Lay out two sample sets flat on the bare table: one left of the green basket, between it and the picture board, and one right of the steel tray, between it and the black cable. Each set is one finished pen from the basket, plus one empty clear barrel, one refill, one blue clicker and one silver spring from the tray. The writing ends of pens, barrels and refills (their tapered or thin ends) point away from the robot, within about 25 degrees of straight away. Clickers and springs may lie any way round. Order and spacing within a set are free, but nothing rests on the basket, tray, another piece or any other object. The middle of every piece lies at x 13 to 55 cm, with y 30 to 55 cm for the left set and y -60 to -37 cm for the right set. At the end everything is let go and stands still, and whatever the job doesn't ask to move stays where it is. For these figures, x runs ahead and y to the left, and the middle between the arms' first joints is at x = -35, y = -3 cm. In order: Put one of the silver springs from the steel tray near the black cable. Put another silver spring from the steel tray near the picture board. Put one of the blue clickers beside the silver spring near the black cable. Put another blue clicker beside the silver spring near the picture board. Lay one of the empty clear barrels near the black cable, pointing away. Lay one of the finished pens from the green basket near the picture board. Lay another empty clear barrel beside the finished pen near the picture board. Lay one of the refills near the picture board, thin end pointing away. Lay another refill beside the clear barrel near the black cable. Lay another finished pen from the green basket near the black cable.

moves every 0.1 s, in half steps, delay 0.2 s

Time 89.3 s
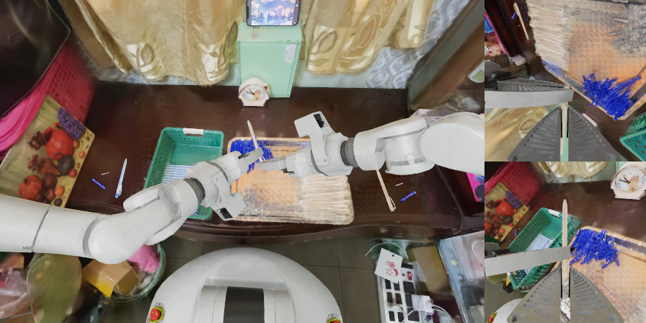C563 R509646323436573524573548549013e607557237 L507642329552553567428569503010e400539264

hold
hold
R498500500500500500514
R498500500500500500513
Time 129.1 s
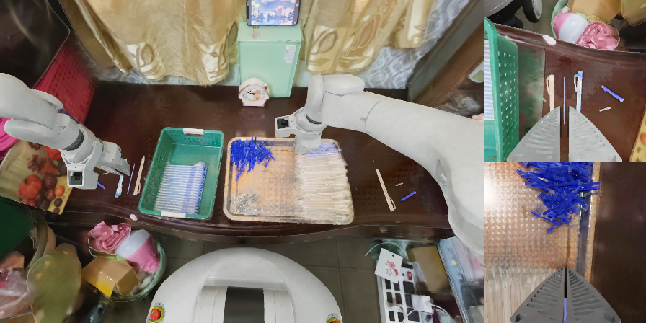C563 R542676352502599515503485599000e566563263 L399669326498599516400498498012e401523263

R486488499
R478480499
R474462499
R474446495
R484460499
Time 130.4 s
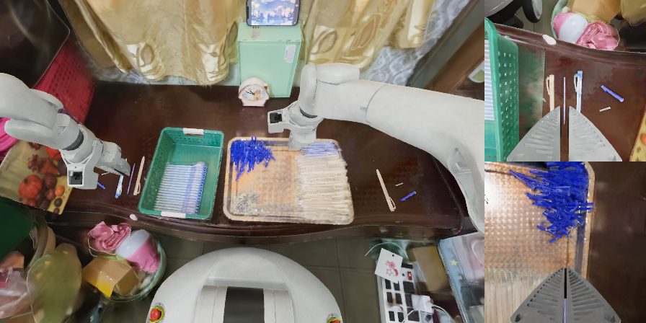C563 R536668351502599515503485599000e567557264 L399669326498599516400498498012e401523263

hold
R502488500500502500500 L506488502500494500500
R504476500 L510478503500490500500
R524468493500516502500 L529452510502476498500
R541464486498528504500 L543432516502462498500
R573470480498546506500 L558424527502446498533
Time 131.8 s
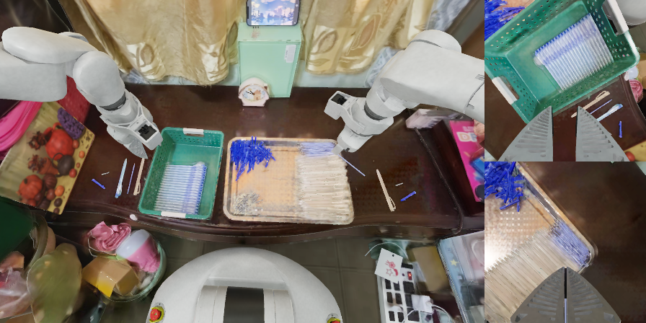C563 R570659339500599512578493563000e588553256 L431649337490599510444503417043e411515265

R609550450494564506500 L557522519500440500500
R594566457494556506500 L545546514498452500500
R582578457494546504500e509534481 L532568508498466500500
R551568473496530502500e503524490 L518582499498482500500
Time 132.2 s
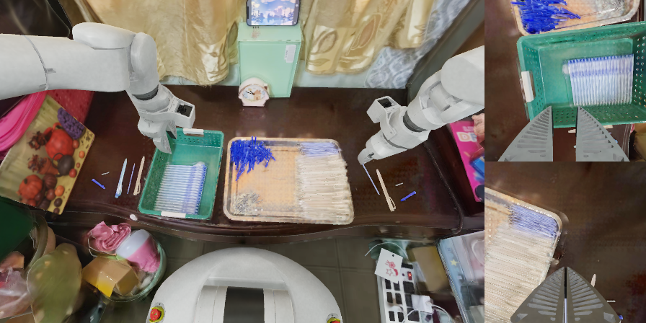C563 R590664332499600510598499522000e594559251 L444651343488599505485503401043e424520270

R536548492500516500500 L508584496498492502500
R512532497500506500500 L504560494
R504524494 L504536496
R500516496 L504514500
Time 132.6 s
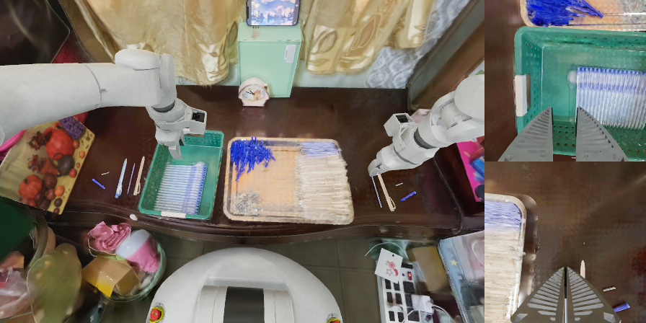C563 R599674328498600508600501503000e594563249 L447664344487599503497503400043e431531273

R502510496 L504506500
R504508496500500500513 L504502500
R504508496500500500513 L504500500
R502508498500500500510
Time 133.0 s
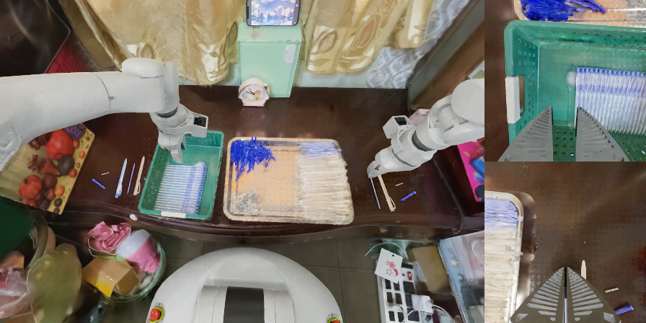C563 R599676327498600508600502502000e593565249 L447669344487599502498502400043e433534274

R500508498
R502506498
R502502498
hold
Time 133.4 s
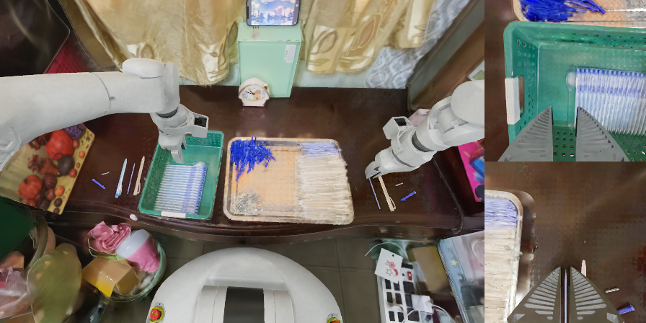C563 R599676327498600508600502502012e594565249 L447669344487599502498502400043e433534274

R502486500
R500470500
R500458502
R498454504
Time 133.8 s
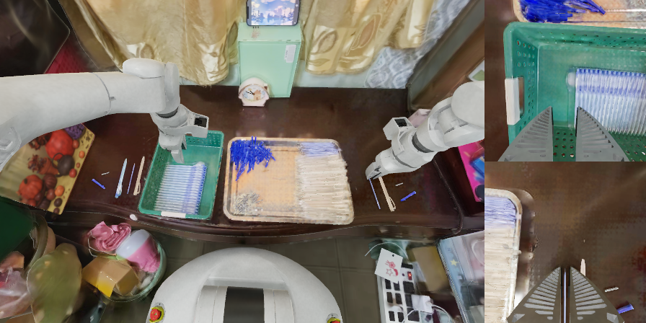C563 R600676327498600508600501502012e594565249 L447669344487599502498502400043e433534274

R498468504e510472499
R498484504e506478502
R499486514
R495488512
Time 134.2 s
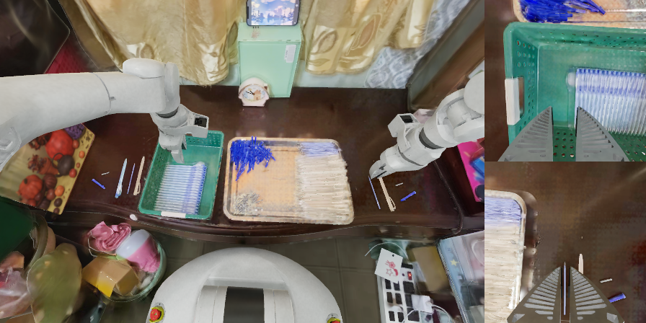C563 R600671325499600506600501502012e596561248 L447669344487599502498502400043e433534274

R496492506
R496494506
R498496504
hold
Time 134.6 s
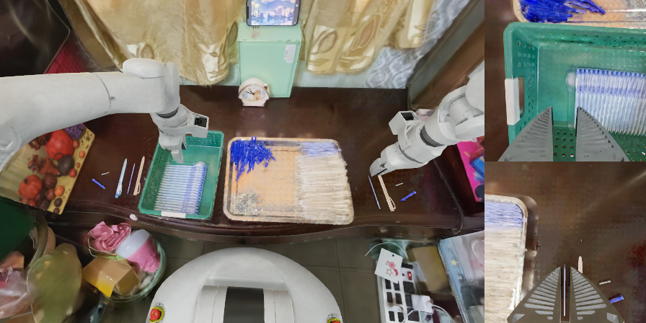C563 R600670327498600507600501502012e596560249 L447669344487599502498502400043e433534274

hold
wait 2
L500510500
L500518498500502500500
L500524494
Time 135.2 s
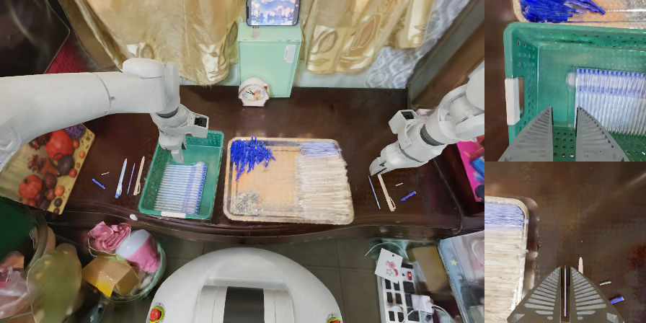C563 R600669327498600508600502502012e596559249 L447669344487599502498502400043e433535274

L498516496
L498512498
L498512498
L498514498
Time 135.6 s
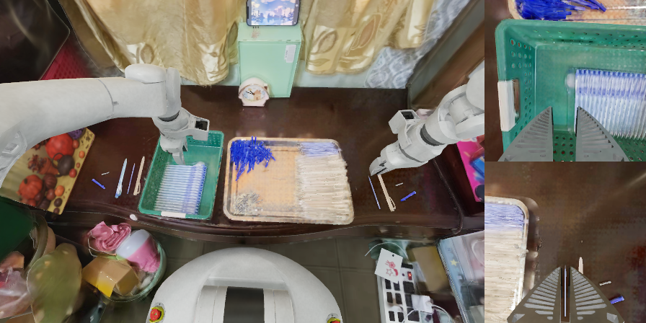C563 R600669327498600508600502502012e596559249 L448672343487599502497502400043e433536274

L498514500
L500512500
L500510498
L500510498
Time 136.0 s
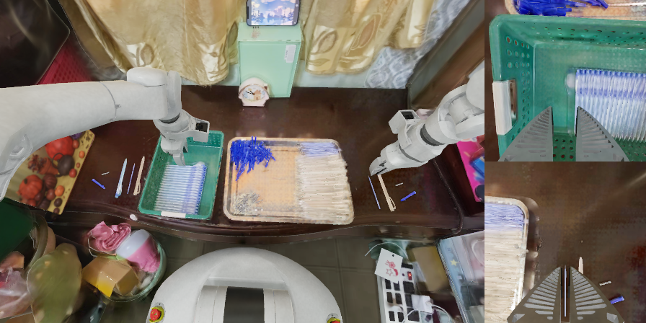C563 R600669327498600508600502502012e596559249 L447674343487599502497502400043e434538274

L498508500
L498504500
hold
hold
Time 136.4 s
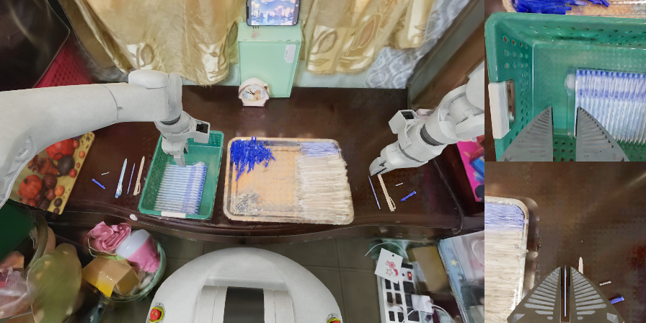C563 R600669327498600508600502502012e596559249 L447675343487599502497502400043e434539274

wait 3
L500502498500500500494
L500502498500500500494
L500502498500500500488
L498500502502500500488
L498500502502500500488
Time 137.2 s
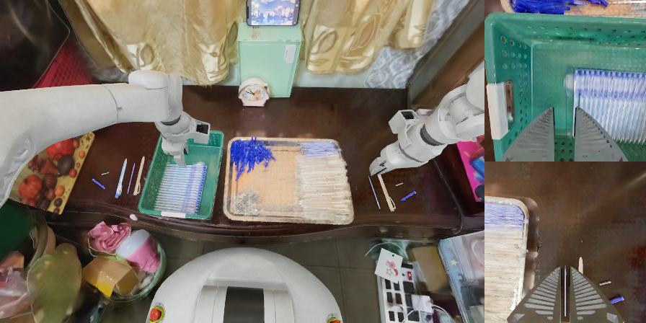C563 R600669327498600508600502502012e596559249 L447675343487599502497502400036e434538274

L498500502500500500490
L496498502500498500494
hold
hold
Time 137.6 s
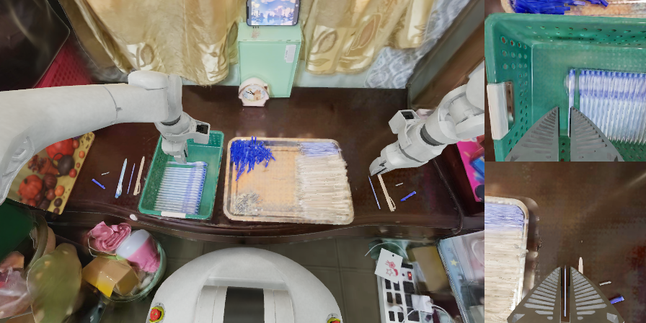C563 R600669327498600508600502502012e596559249 L447675343487599503496502400018e433538274

hold
hold
L498494498
L500490496
L500490494
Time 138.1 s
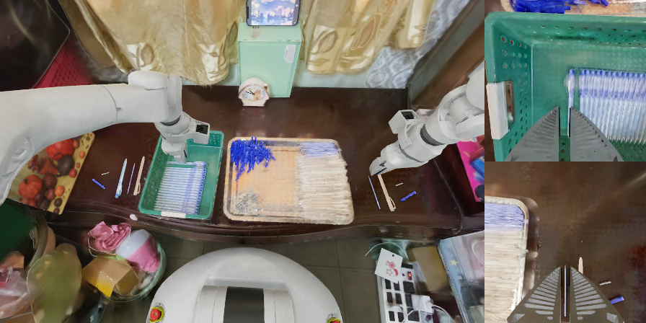C563 R600669327498600508600502502012e596559249 L447675343487599503497502400017e433538274

L500494492
L497496490
L497496488
L498498492
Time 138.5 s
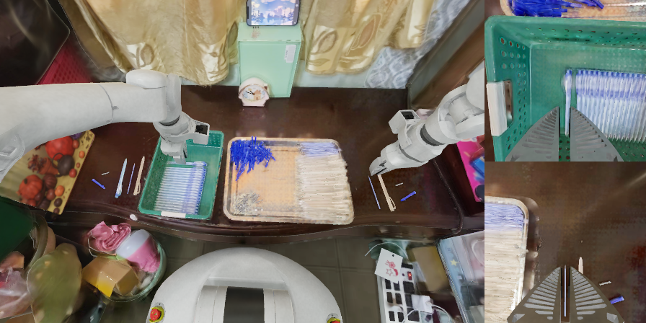C563 R600669327498600508600502502012e596559249 L447673341487599503497502400017e432536274

hold
hold
hold
hold
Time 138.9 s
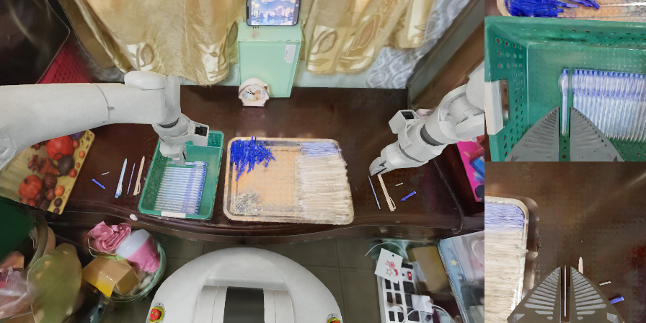C563 R600669327498600508600502502012e596559249 L447673340487599503497502400017e430535274

L500500502
L500502504500502500500
L500508504
L502512500
L502514498
L502512500
L502512500
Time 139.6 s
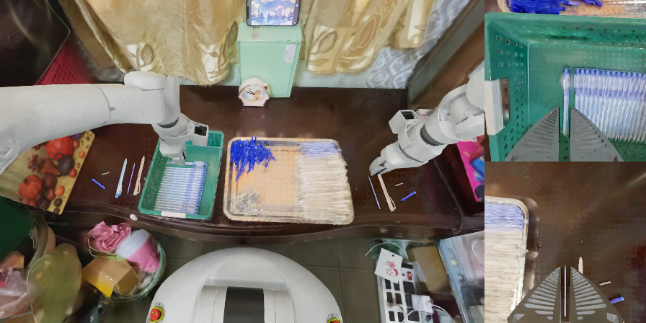C563 R600669327498600508600502502012e596559249 L447674341488599503497502400017e431536274

L502510502
L504508502
L504508502
L504506500
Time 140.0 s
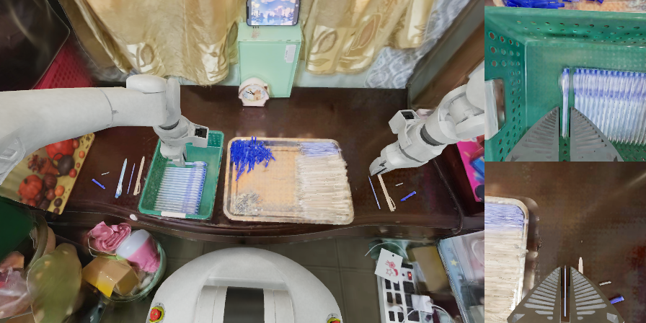C563 R600669327498600508600502502012e596559249 L447676340487599503497502400017e431537274

L504502502
L504502502
L504502502
L504502502
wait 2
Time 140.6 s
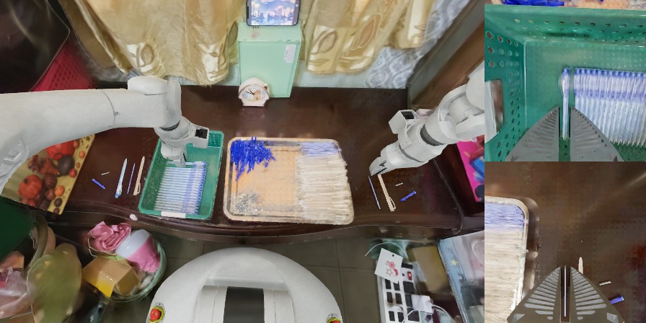C563 R600669327498600508600502502012e596559249 L447677341487599503497502400017e432538274

hold
hold
L500502498
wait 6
L500502500500500500495
L500502500500500500495
L500500500500500500494
L500500502502500500495
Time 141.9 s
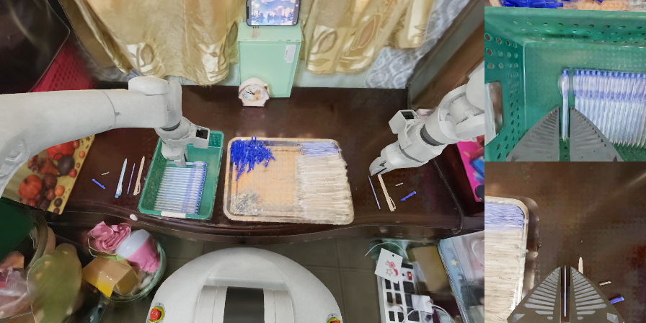C563 R600669327498600508600502502012e596559249 L447677340487599502496502400015e432538274

L500500502502500500495
L498500500500500500495
L498500502500500500495
L498500502500500500495
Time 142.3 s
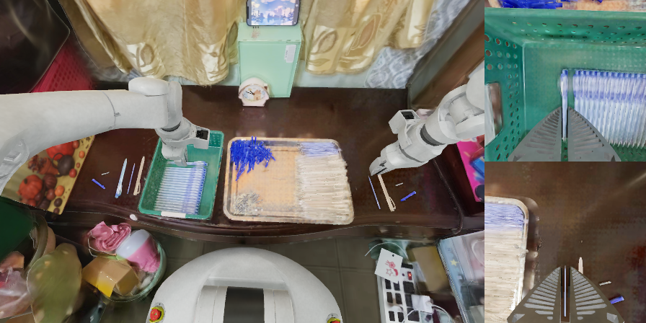C563 R600669327498600508600502502012e596559249 L447677340487599503496502400007e431538274

L500500498500500500507
L500494498
L498488500
L496466502
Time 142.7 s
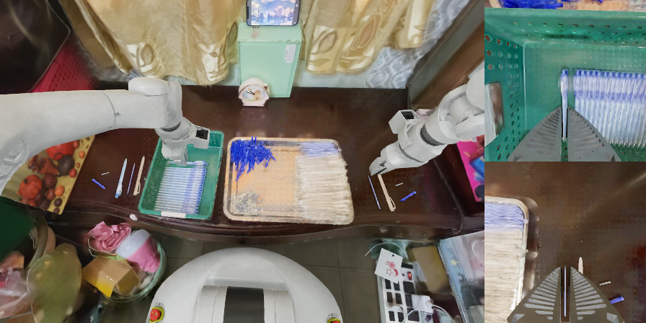C563 R600669327498600508600502502012e596559249 L447677340488599503496502400007e431538274

L496450500
L496464502
L496484502
L496498498
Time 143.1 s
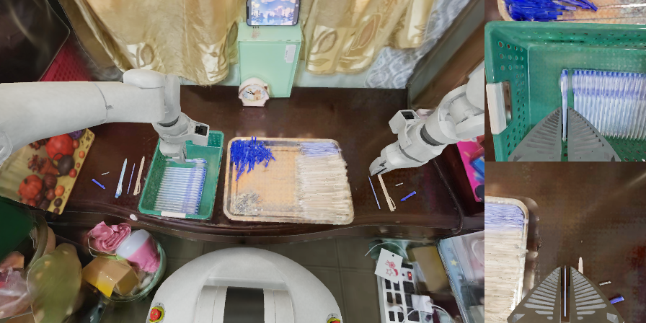C563 R600669327498600508600502502012e596559249 L448671340488599503495503400007e430534274

L496498498
hold
hold
hold
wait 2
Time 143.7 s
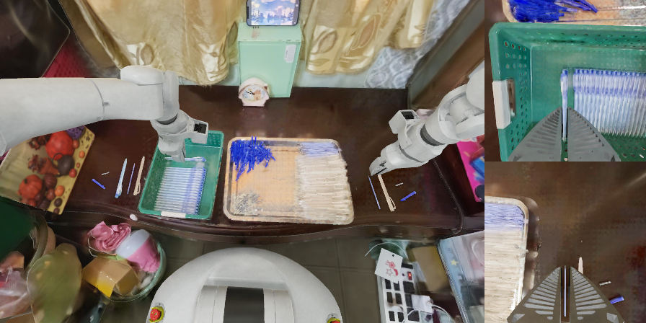C563 R600669327498600508600502502012e596559249 L447670341488599503496503400007e429532273

hold
L500488500
L500474500
R492490498 L504444500
R484480499502498502500 L506422500502502500500
R454464497507494512500e535468476 L520416501512514499500
R433454492509492516500e544462466 L534420496518522497500
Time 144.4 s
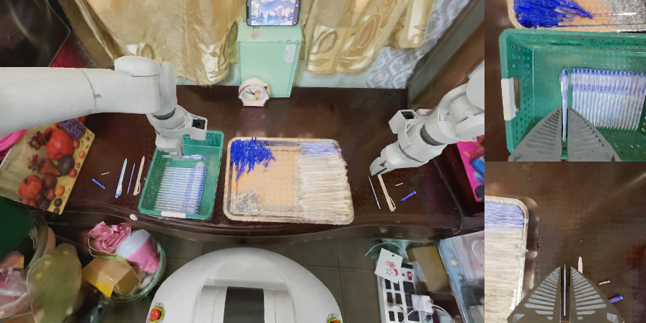C563 R599668327499600508600501503012e597558248 L448663340488599503496502400007e427527272

R410442497513488521511 L556440491528534494500
R390442494515484525511 L569460488536544494500
R377444491516484527506 L581476478540550494500
R377448489516484527500 L587480475540550494500
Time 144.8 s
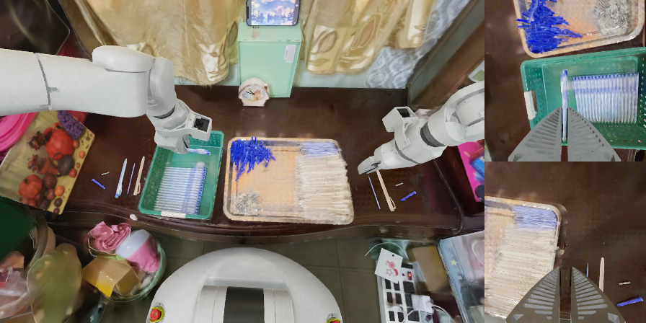C563 R584660325486598513599512511019e605553241 L456651338492598520477517404007e419515268

R379450489516484527500 L589484473540550494500
R373448489516484529500 L591486475540552492500
R373448489516484529500 L591486473540554492500
R373450485516482529500 L591484473540552494500
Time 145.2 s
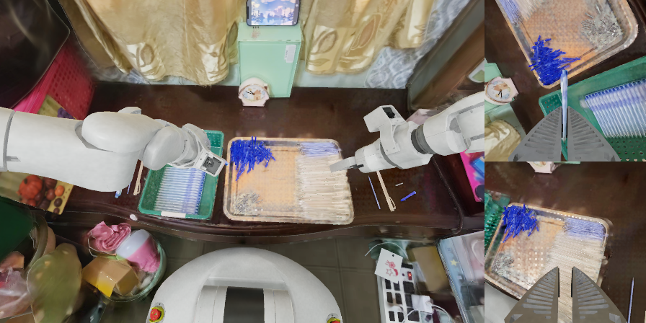C563 R559650322466592520593528525022e611552233 L472648333508588547448544427007e411512264

R377454483516482527500 L593476473540552494500
R381456484515484525500 L593472471540552494500
R393470490511486521500 L589472477536548494500
R404484495509488518500 L585474483532544494500
